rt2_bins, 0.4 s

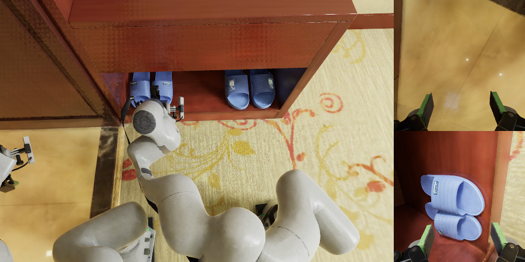R 502 148 198, 64 -4 -77, -76 5 -64, 87. L 228 625 309, 8 20 -98, -93 -33 -15, 87. Camera -31 43 1086, 40 -4 -92, -11 -99 0

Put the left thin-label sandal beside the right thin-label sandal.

1 128 128 128 128 128 128 0 128 128 128 128 128 128 1
